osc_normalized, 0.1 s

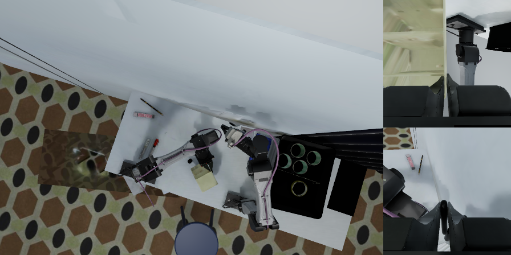R 351 -42 400, 35 89 -29, 93 -30 22, 10. L 144 -61 174, -54 -48 -69, 69 -73 -3, 2. Camera 251 63 1471, 6 2 -100, 28 -96 -1

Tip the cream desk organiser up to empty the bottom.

[0.000, 0.000, 0.000, 0.000, 0.000, 0.000, 1.00, 0.006, 0.010, -0.001, 0.066, -0.083, -0.027, 1.00]
